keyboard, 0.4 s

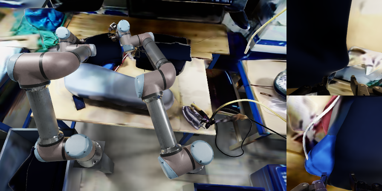R -181 922 1070, -23 82 53, -95 -8 -30, 46. L -496 920 1007, -6 81 58, -98 7 -20, 46. Camera 1041, 2 86 51, 100 -2 0

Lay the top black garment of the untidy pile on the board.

R> d1 x1 L> x1
